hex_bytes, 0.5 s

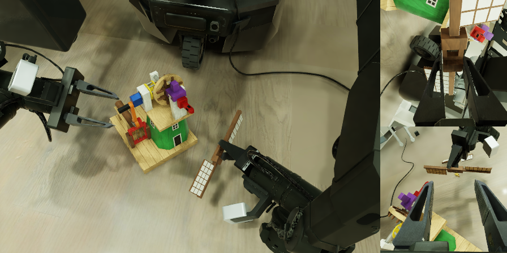R -139 361 288, 98 8 -21, -22 40 -89, 44. L 72 463 276, -62 27 74, -48 -88 -8, 19. Camera 642, 0 82 58, 100 0 0

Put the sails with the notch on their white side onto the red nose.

8008008008008008008CF72F94194E7EC535B65FFF
